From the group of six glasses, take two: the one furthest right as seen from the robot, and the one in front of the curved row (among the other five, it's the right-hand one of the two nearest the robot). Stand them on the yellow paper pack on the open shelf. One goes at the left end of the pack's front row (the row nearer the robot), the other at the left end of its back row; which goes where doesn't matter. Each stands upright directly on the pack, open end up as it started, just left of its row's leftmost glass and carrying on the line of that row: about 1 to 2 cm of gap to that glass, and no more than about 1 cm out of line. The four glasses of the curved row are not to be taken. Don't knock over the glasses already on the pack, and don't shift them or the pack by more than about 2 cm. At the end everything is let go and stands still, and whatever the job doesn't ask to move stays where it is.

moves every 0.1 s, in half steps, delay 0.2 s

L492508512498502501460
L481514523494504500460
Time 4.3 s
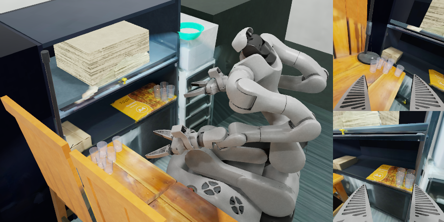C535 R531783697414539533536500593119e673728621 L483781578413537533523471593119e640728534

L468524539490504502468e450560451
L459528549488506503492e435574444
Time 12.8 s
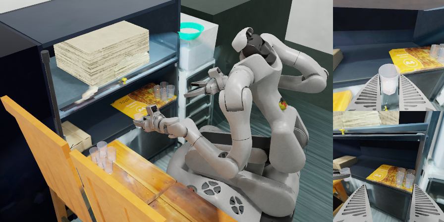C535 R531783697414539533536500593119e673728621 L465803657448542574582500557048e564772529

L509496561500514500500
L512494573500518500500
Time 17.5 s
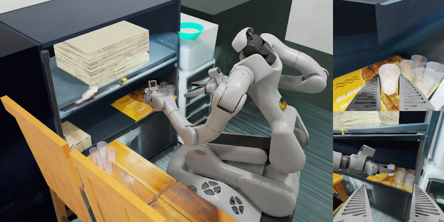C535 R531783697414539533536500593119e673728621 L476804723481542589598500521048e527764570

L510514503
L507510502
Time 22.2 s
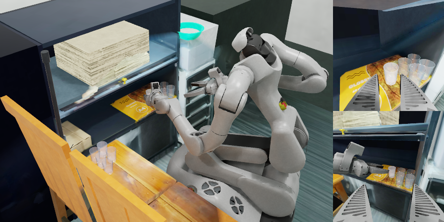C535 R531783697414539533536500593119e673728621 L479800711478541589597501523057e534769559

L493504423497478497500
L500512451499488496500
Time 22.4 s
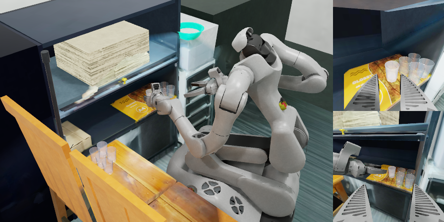C535 R531783697414539533536500593119e673728621 L478799706475542587596500528057e537771556

L498514451498486494507
L487510434496476495507
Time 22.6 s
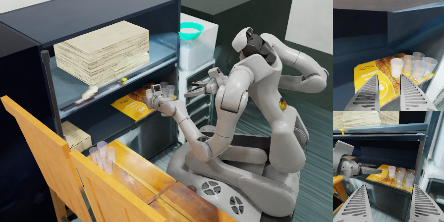C535 R531783697414539533536500593119e673728621 L477799700469542585594500534057e541772553

L489510429496474495500
L492512430498476494500
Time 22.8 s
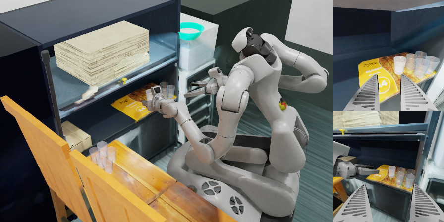C535 R531783697414539533536500593119e673728621 L475799695464543583592500540060e545774551

L488512427499474496500
L491512428498476494500
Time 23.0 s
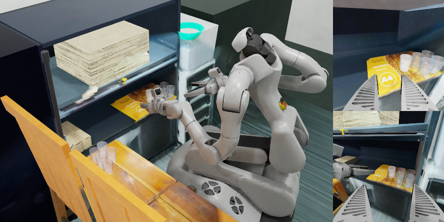C535 R531783697414539533536500593119e673728621 L474799689459544580589499546062e549775550

L491512428498476494500
L488510425498474494500
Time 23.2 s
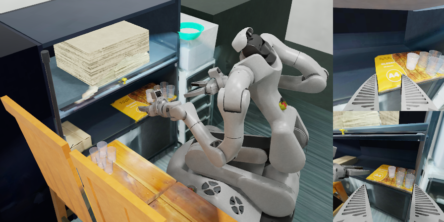C535 R531783697414539533536500593119e673728621 L471799681450544575583499556062e557776548

L492510430498474494500
L489510429498474494500
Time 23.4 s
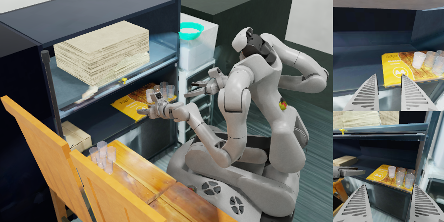C535 R531783697414539533536500593119e673728621 L470799675445545571579499561062e561776547

L488510427498474494500
L488512427496476495500
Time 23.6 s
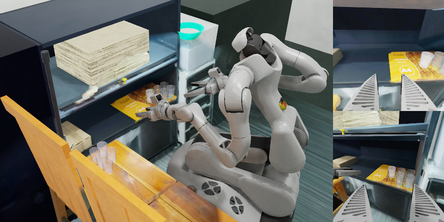C535 R531783697414539533536500593119e673728621 L467799666438546564571498570062e568777547

L489512429498476494500
L486510426499474496500
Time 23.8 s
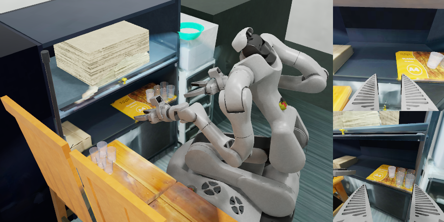C535 R531783697414539533536500593119e673728621 L466799661434547559566498575062e572777548

L489508429499474496500
L488506432499474496500
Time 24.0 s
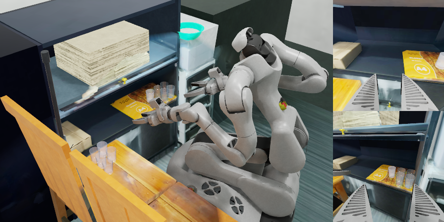C535 R531783697414539533536500593119e673728621 L463800652429548551557498582062e577776548

L485506429499474496500
L485504430499476496500
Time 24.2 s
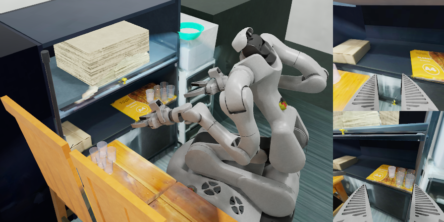C535 R531783697414539533536500593119e673728621 L462800645425549544549498587062e582776550

L485504430499474496500
L486504426499474496500
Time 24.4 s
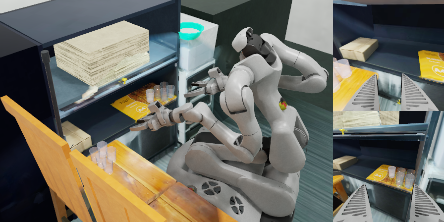C535 R531783697414539533536500593119e673728621 L460801638421550536541498591062e585775552

L485504430499476496500e514496507
L485504429499474496500e507498506
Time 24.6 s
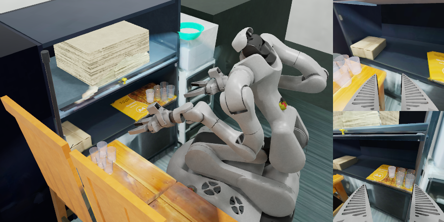C535 R531783697414539533536500593119e673728621 L458801631419551529532498595062e587774553

L486504432501474497500
L485504435501476497500
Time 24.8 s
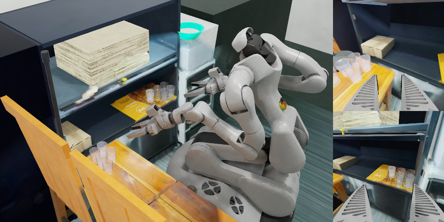C535 R531783697414539533536500593119e673728621 L456801623417552520523499597062e589774555

L489506440500478496500
L490506448499480496500e491502504
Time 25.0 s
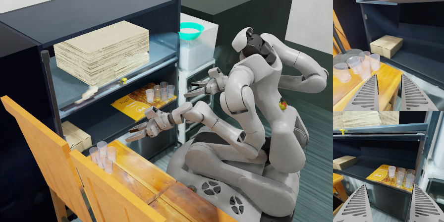C535 R531783697414539533536500593119e673728621 L454800616415552512514499599062e590774556

L491504456499484498500e484506493
L491502467499488498500
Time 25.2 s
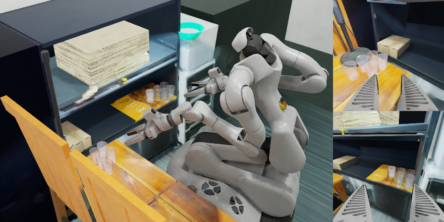C535 R531783697414539533536500593119e673728621 L453801609415553506506499600062e590773558

L493502472499490498500
L497504488e485504489
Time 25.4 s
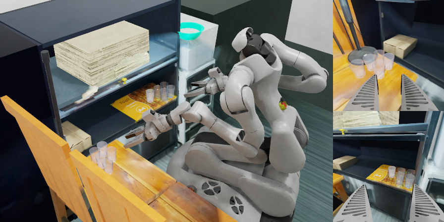C535 R531783697414539533536500593119e673728621 L452801605415553500500500600062e589774558

L497504488499496498500e482506481
L496502484498496501500
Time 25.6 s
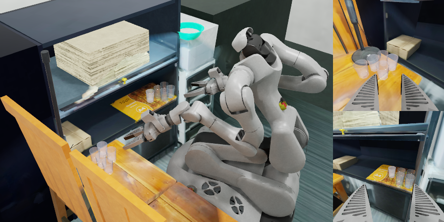C535 R531783697414539533536500593119e673728621 L451801603416554498497500600062e588774558

L497504488500496500500
L498506490501496497500
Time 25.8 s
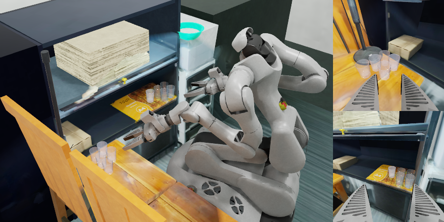C535 R531783697414539533536500593119e673728621 L451801601416554496496500600062e587774557

L500506489501496497500
L501504491501496497500e491502493
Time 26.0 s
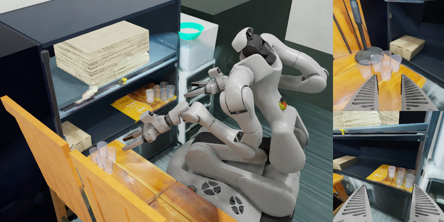C535 R531783697414539533536500593119e673728621 L450801600416553494494500600062e587774557

L501506491e488504492
L498502494
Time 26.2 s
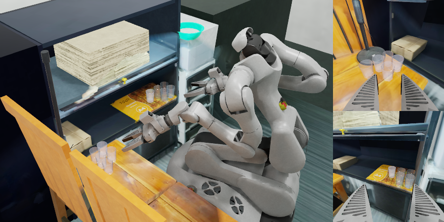C535 R531783697414539533536500593119e673728621 L450801598416554493492500600062e586774557

hold
L501504504
